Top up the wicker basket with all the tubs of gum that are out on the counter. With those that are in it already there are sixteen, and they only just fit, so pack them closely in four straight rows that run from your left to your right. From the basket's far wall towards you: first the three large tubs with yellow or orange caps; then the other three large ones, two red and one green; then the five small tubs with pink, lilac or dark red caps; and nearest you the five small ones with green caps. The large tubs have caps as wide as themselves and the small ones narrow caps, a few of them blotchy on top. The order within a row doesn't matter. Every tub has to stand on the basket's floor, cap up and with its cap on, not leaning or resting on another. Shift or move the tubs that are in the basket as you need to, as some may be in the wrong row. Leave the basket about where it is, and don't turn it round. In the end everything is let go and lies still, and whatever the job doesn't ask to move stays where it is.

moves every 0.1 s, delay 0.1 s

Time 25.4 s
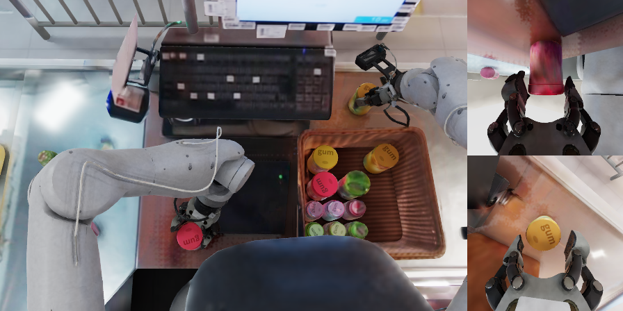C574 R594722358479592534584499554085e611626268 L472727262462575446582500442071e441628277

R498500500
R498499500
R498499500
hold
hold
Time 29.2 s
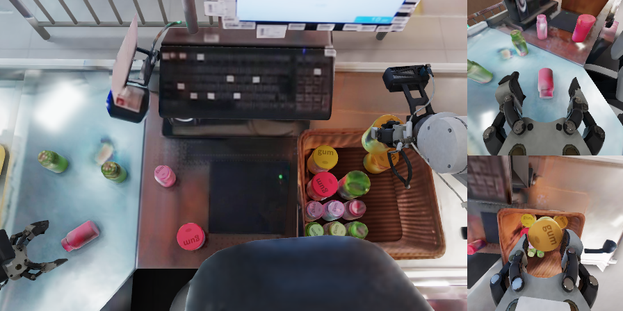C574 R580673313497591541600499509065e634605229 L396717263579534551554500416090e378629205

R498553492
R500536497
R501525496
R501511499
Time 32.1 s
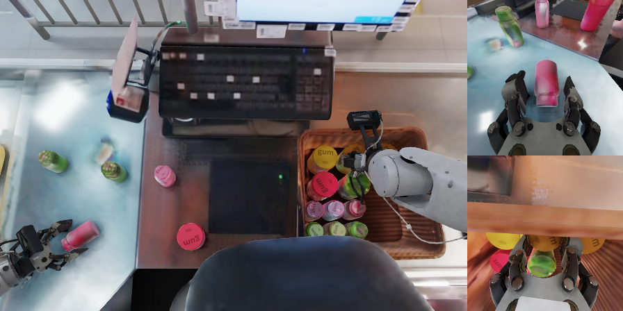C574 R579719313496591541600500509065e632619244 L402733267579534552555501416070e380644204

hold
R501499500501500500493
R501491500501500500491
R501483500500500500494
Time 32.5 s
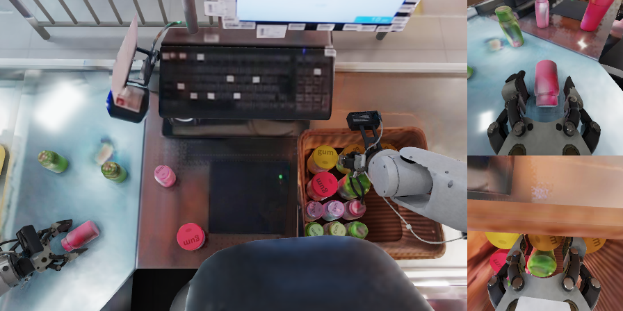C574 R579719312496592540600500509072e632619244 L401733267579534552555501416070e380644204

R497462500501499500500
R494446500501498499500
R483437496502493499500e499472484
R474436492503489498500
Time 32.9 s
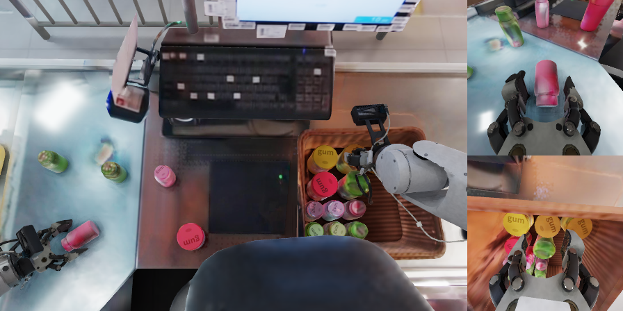C574 R577704311496592538599500511069e633613240 L401733267579534552555501416070e380644204

R460448482502482496500
R449459478502478496500
R441477471502475495500
R438489470502473495500
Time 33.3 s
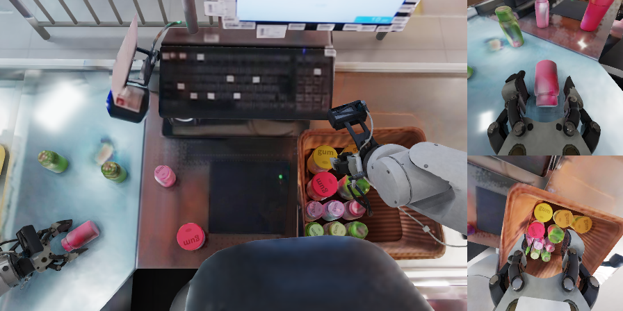C574 R560686303490592538593495536069e628602240 L401733267579534552555501416070e380644204

R436501466500472494500
R436505466500473494500
R436509465500472494500
R436511466500471494500
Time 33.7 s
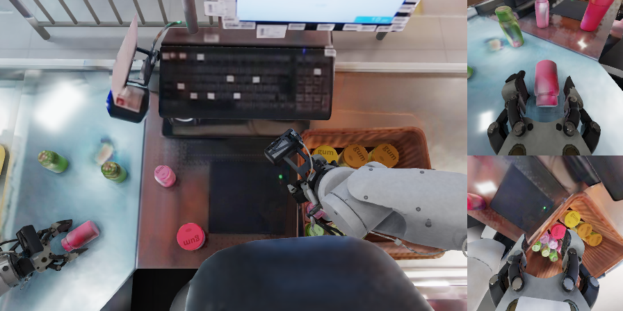C574 R534686291483593533573489567069e613593251 L401733267579534552555501416070e380644204

R437516466500472494500
R437518467501472494500
R438522466501472494500
R439524467500472495500e431512523
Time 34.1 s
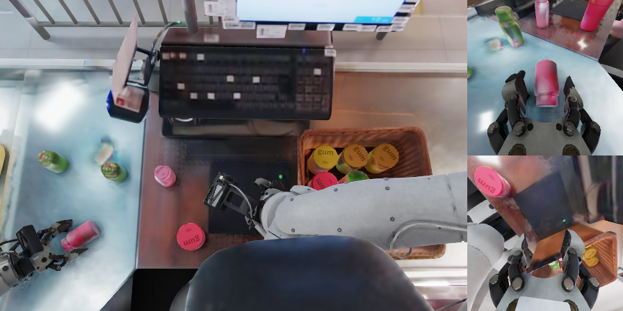C574 R509692278479594526541484590069e589591264 L401733267579534552555501416070e380644204

R441528467500473495500e432517518
R442530468500475495500
R453530473500479496500
R463529479500483497500
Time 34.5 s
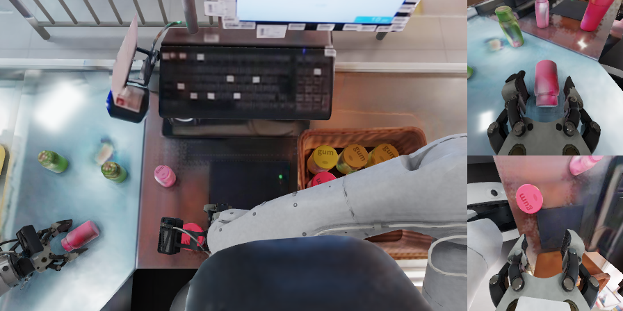C574 R486702267478596518505483598069e564596270 L401733267579534552555501416070e380644204

R479523488500490498500
R489518494500496498500
R497509499e495511504
R499503500e501508504
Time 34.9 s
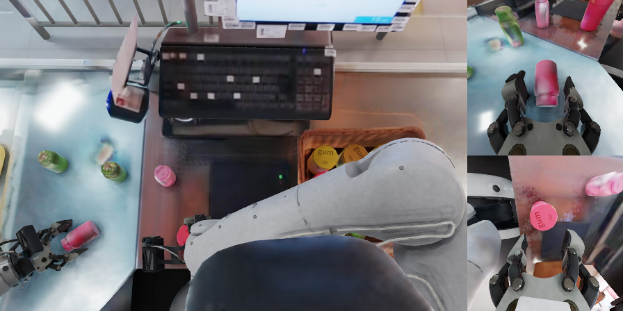C574 R479711262479597515492483598069e552601271 L401733267579534552555501416070e380644204

hold
hold
hold
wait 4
R496507501501500501517
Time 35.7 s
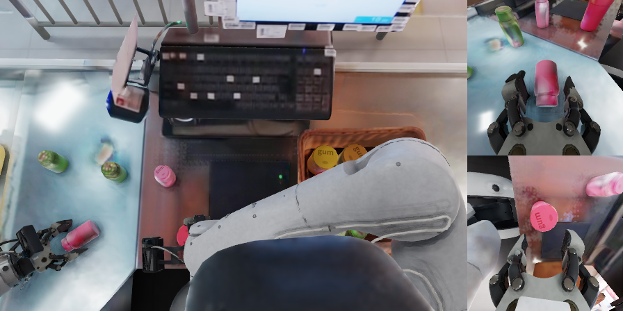C574 R478711262479597515492483598069e551603272 L401733267579534552555501416070e380644204

R493514501501500501517
R491524500500499499512
R489528501e487529506
R491524501e493528507
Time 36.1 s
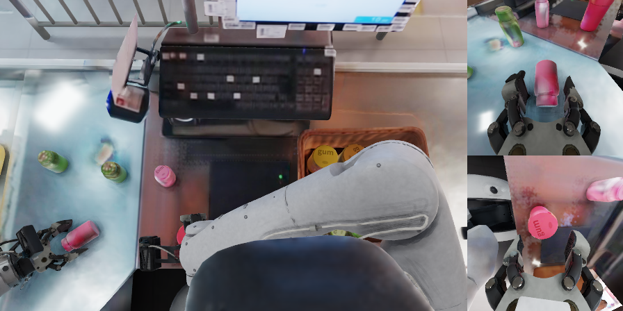C574 R475717264478596516492482598086e548607272 L401733267579534552555501416070e380644204

R495518498
R498509499
R500504499
hold
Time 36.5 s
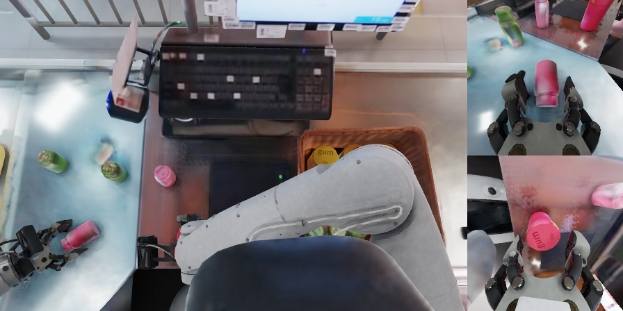C574 R473722264479596516492482598086e546614274 L401733267579534552555501416070e380644204

hold
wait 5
R500500500500500500460 L500500500500500500460
R500500500500500500460 L500500500500500500460
R500500500500500500471 L500500500500500500472
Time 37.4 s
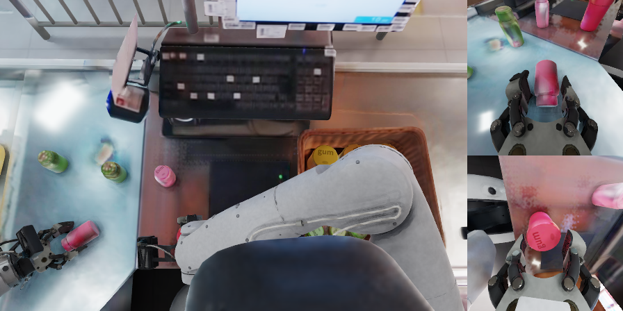C574 R473722264479596516492482598069e546614274 L401733267579534552555501416055e380644204

R500500500500500500481e505507504 L500500500500500500479
R500500500500500500481e505507504 L500500500500500500479
R500500499499501501481 L500500500500500500479
R501492500
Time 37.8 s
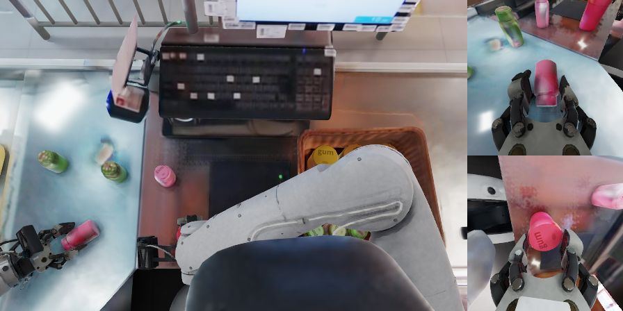C574 R473722264478596516492482598065e547615275 L401733267579534552555501416052e380644204

R502484500
R510464504500506500490 L501492501
R519449507500510500490 L503484501499499500490
R529440511500514501490 L517472504494497505490
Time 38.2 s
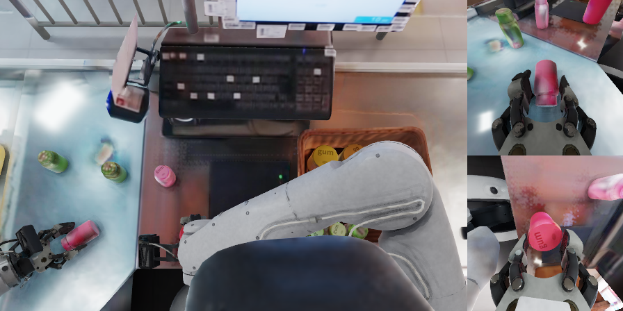C574 R477714264480597516497483599065e553611275 L402731267578534552555500417052e379640204

R536439514501518501490 L532465505488496510490
R542441516501520501490 L551463505483496513490
R544442516501521502490 L563469506479495515490
R548446517501522502490 L570473508478494516490e525425529
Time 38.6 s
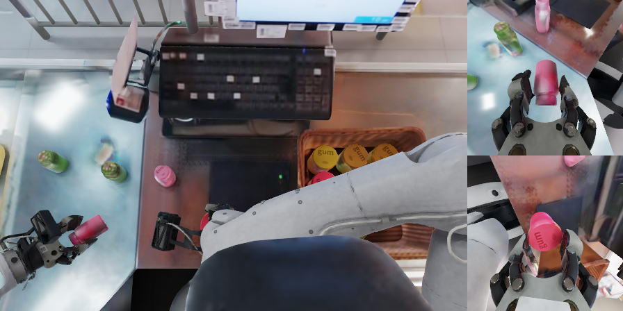C574 R492692268485597520522483596065e571598272 L415721270566557549562495422052e380613208

R551450517501523501490 L571475511479494517490e527441532
R556457518501524501490e556471464 L574482505476495517490
R558461519502524502490e556473457 L574481507478495517490
R564468523503524501490 L575479510479495517490
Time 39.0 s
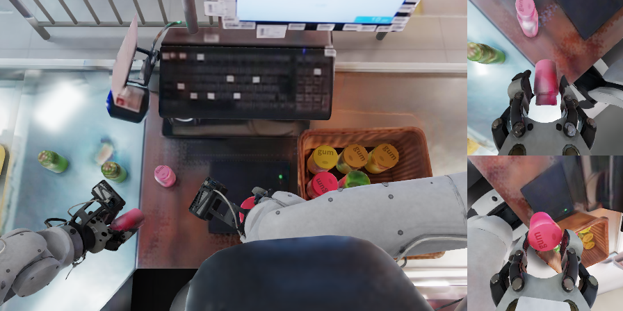C574 R514674273492597524552484584065e593589261 L440713274541585532574490433052e388593218

R566475521501524501490 L579478510477494517490e538492585
R568484520500524501490 L584479509473493520490e570481608
R568490521501524501490e546506457 L595479506470494522490e596484614
R569495520501524501490e541509456 L605488503469494521490e611502607
